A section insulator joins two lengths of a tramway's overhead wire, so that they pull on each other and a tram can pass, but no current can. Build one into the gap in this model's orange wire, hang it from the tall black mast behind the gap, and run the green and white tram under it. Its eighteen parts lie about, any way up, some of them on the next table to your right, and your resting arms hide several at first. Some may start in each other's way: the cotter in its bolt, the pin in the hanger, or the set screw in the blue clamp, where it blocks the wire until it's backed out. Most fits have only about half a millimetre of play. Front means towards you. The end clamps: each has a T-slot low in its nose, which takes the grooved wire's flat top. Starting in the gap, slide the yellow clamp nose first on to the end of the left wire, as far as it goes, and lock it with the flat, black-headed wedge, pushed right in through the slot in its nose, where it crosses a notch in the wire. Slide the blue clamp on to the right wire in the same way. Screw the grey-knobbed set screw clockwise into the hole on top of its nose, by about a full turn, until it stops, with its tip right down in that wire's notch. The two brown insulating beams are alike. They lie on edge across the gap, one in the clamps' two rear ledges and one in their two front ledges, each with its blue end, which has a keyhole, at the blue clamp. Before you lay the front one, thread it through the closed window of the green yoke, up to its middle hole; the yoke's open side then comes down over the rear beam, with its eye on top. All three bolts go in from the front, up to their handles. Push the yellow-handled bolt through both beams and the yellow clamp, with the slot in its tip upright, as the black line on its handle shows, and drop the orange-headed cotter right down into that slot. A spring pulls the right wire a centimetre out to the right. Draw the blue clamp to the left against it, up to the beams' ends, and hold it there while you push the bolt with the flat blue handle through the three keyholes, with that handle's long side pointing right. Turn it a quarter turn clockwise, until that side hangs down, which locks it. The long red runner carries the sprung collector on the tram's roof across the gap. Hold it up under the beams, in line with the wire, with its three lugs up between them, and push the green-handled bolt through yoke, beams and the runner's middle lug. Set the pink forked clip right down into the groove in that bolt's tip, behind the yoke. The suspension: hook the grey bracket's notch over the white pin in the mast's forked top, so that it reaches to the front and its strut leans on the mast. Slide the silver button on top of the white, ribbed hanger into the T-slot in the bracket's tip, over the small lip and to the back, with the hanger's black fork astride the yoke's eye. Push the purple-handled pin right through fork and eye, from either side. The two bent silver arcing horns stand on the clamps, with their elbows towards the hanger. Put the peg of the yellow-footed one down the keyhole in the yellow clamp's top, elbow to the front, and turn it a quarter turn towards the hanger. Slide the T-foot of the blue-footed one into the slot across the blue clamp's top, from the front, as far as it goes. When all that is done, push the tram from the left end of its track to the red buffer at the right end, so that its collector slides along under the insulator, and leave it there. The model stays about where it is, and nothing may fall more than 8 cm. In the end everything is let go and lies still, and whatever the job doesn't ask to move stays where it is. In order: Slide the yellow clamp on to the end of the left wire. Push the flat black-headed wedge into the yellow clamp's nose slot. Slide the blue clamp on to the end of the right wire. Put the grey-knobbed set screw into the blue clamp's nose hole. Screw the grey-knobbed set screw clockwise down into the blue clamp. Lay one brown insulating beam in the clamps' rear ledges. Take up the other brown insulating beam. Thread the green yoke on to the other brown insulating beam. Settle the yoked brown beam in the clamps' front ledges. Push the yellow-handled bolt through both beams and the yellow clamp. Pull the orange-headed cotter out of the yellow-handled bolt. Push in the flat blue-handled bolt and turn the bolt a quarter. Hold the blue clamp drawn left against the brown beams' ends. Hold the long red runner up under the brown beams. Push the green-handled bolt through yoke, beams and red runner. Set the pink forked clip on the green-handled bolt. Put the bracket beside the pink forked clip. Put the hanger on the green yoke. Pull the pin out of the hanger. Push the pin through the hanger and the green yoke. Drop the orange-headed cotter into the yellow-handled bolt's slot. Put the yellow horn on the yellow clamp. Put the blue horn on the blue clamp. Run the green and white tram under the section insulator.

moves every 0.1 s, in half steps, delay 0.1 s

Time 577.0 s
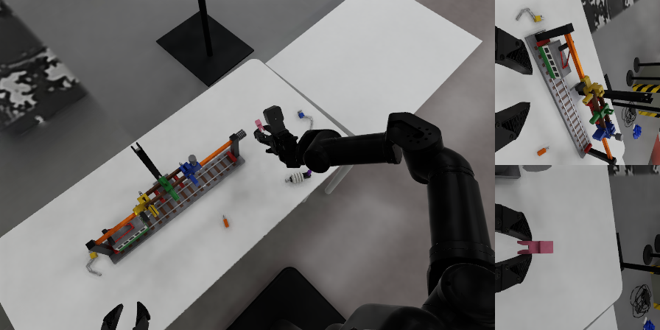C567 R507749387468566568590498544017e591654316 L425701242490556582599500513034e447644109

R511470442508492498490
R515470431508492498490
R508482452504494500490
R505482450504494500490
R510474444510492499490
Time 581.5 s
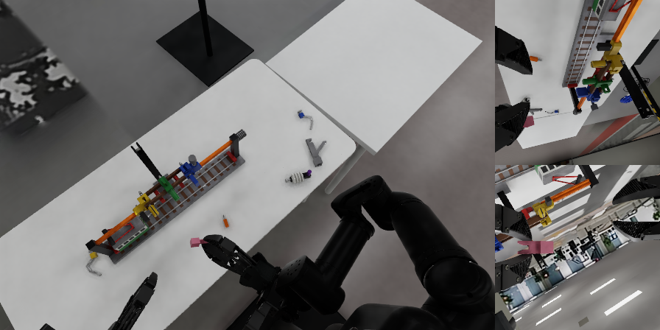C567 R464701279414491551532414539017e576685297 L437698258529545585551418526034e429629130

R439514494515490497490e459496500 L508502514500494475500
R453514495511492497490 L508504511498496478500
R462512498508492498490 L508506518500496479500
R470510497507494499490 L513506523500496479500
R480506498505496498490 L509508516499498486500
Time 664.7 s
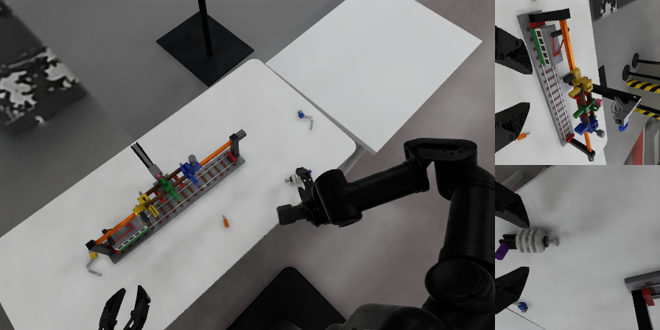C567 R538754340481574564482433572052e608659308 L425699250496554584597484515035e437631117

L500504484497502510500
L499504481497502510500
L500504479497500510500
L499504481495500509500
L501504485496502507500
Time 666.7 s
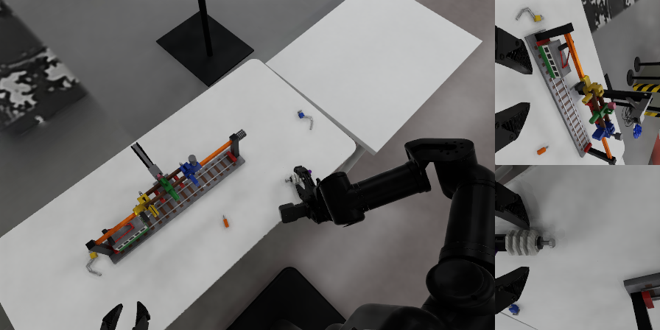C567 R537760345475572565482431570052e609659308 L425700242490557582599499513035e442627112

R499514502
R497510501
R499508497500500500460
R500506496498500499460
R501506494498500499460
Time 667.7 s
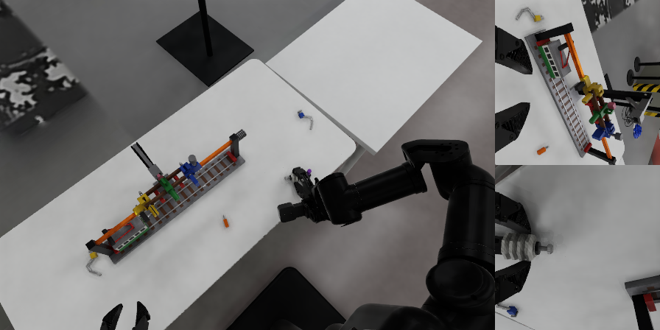C567 R536762346476571566482430569036e608660308 L425700242490557582599499513035e442627112

R500484496
R501472498
R500456500
R497444501
R496450500
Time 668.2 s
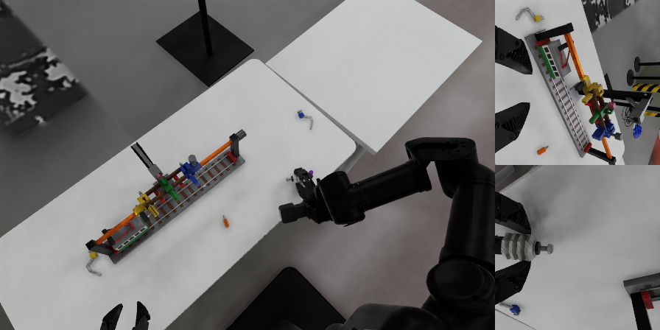C567 R537758343476573564482432571036e609658308 L425700242490557582599499513035e442627112

R495458502
R496476503
R497486505
R499492506
R499492506
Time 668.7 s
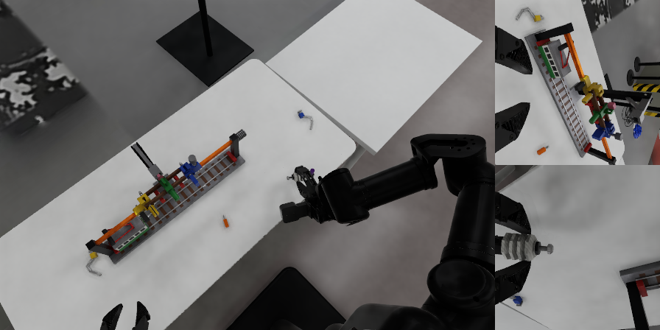C567 R537752343476573564482431571036e611655309 L425700242490557582599499513035e442627112

R499494506
R499494506
R500494504
R498496504
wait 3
R494498494499496502490
R487494491499492506490
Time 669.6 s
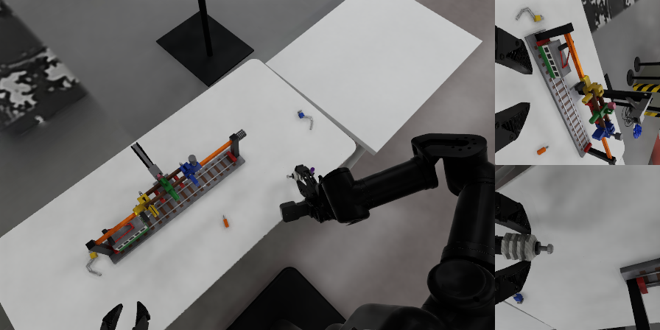C567 R537751343475572565482431570036e611654308 L425700242490557582599499513035e442627112

R476490478499486511490
R469488469499482513490
R459484459500474516490
R454482454499470518490 L500502500
R454484450500468516490
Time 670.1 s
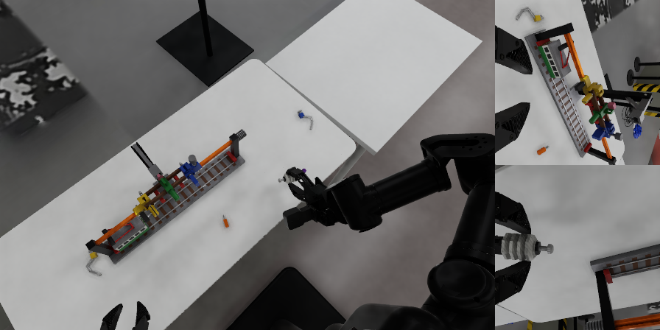C567 R527746338456567560479427565036e616651307 L425700242490557582599499513035e442627112

R455484453501466514490
R457486454500466512490
R460486457501466510490
R459484459504466509490
R461486463508466507490
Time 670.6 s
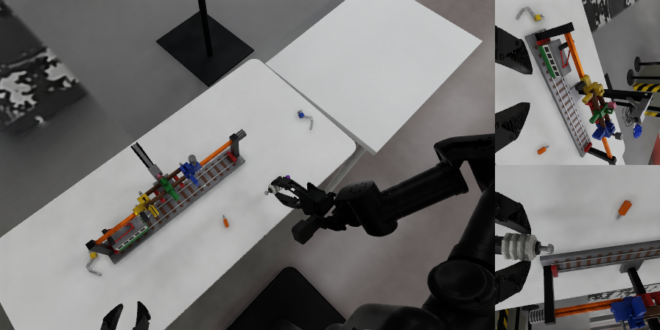C567 R514740327431558544470422555036e621647305 L425700242490557582599499512035e442627112

R461486463509466505490
R460486464507464504490
R461486467510466503490
R462486470513466501490
R460486464514466499490 L501500498
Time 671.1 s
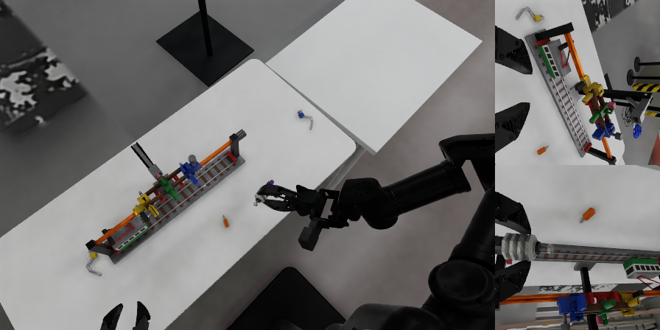C567 R503735318418551525459416537036e622646305 L425700242490557582599499513035e442627112

R459484466513466501490
R459484466514468499490
R459484471518468496490
R456480469520468497490
R458480472522470498490
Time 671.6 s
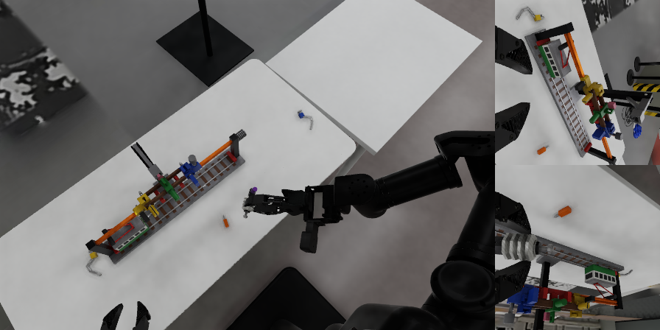C567 R493731309414551507450414510036e618647307 L425700242490557582599499513035e442627112

R459482471522470498490 L500502500
R459482471523472496490
R459482471523472495490
R459480471525472496490
R460480473527474497490
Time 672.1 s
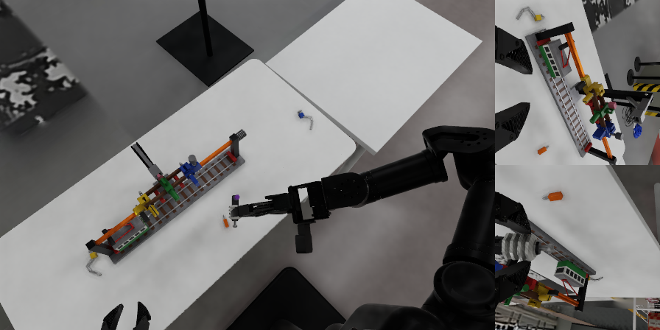C567 R483727302416554495448417479036e613649310 L425700242490557582599499512035e442627112

R461480472527476497490
R460480469528478495490
R460480469530478496490
R460478469530478498490
R462480470531480497490
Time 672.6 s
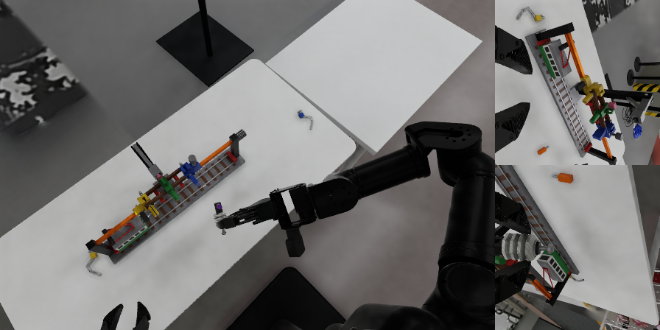C567 R473723295420559493452429448036e604650313 L425700242490557582599499513035e442627112

R463482468531480497490 L504498505498498499500
R464482466531480497490 L507494508496496495500
R464484469531482497490e448494515 L518486521492492489500
R464482466533484498490e445494513 L522476530489490487500
R465484467535484499490 L531470542486488483500
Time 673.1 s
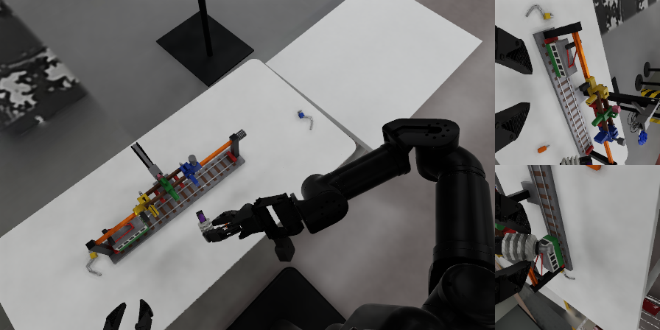C567 R464718289422562499461450423036e593651316 L427701244489562578598493519035e439629115

R466486466534484500490 L531464547484486480500
R467486468534486500490 L530462549484486480500
R468488467534488500490 L525462550486484481500
R468486467536488501490 L528466549484484480500
R470488468535488503490 L529468548482484479500
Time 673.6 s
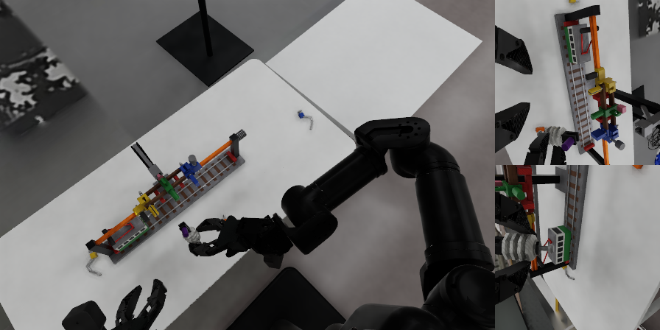C567 R456714284421561509470474408036e580651318 L435695253493574566592479533035e429635129

R472488471530490503490 L529466548482484479500
R479494477524492502490 L527468547486484481500
R487498486515494501490 L514478533493490487500
R493500492510498499490 L511492526494492490500
R496502495507498499490 L512498525490492490500
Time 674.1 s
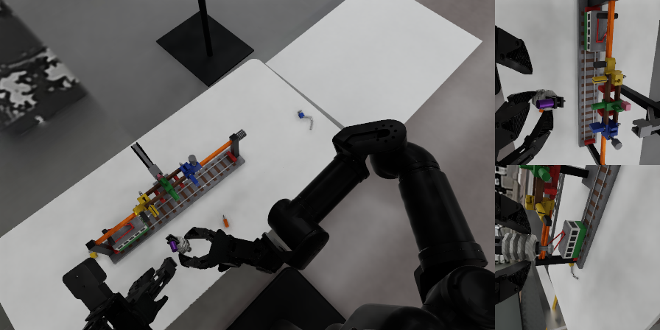C567 R450711277418556517477496403036e569651317 L443689263499584554582470548035e422638149

R494500494506498501490 L517498528492494489500
R498504499 L506502522497494494500
R500504496 L503508515
R503504499 L505508512497498496500
R503504499 L505510512
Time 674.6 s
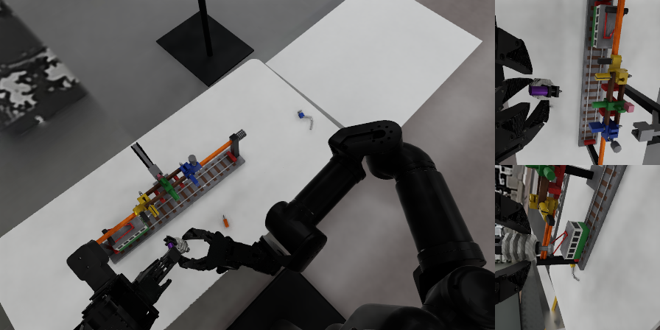C567 R448710277418554519478500402036e567651317 L445690269502587549577467555035e420640157

R503504499 L502506508
R503504499 L502508505
L502510505
L502512505
L503506504
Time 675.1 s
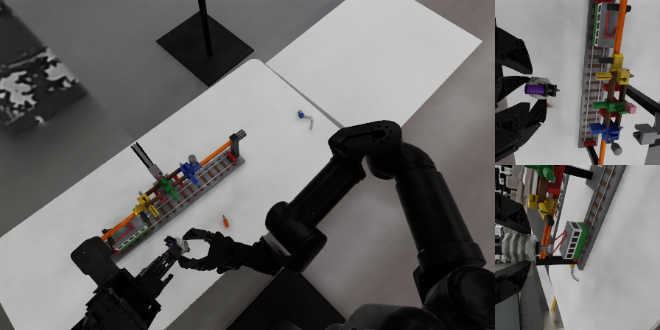C567 R449711277418555519478500402036e567651317 L446693270503587549576467555035e420641159

hold
hold
hold
L504504505505500503500
L505510507511498506500
L508518507511498506500
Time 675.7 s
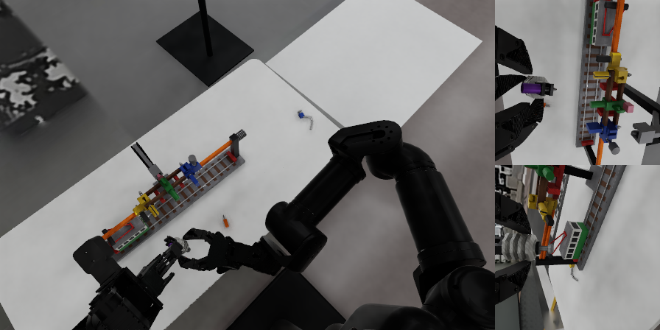C567 R449711277418555519478500402036e567651317 L446694272501586551577467555035e420641159

L508520507509498505500
L509516505507500504500
L505514503
L502514505
L501512507
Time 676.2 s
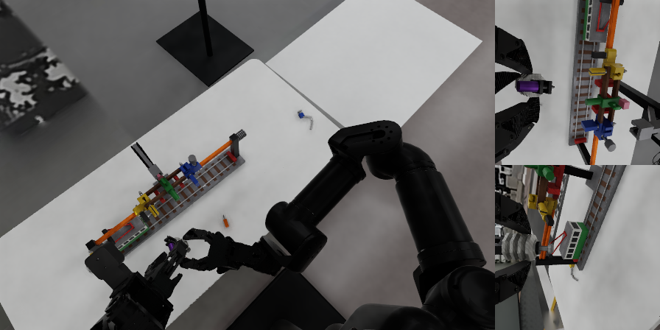C567 R449711277418555519478500402036e567651317 L447698274497583556577466553035e421644157

L501510507
L499510506
L500506504
hold
hold
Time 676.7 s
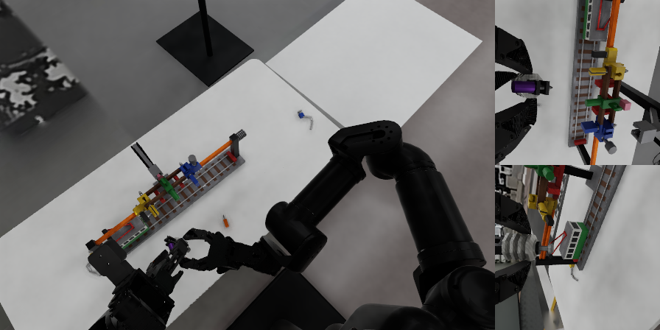C567 R449711277418555519478500402036e567651317 L447700275497583556577466553035e421645159

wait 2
L498500499
L496502498
L496502498501500498465
L497502496500500500465
L497500496500500500472
L501500498500500500488
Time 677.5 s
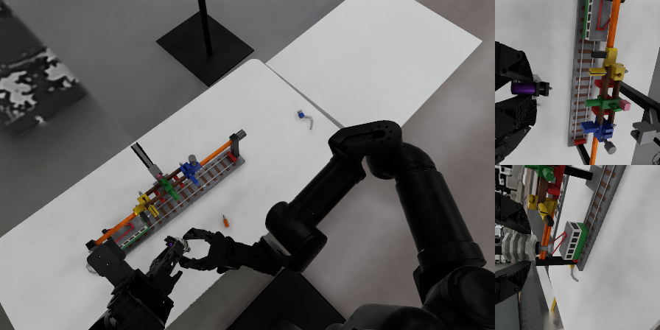C567 R449711277418555519478500403036e567651317 L446700275498582557577466553013e421645158

L501500498500500500487
L500500500500500500487
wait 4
L502498496
L503498495
L505496491
L507496488
L505496491
L503498495
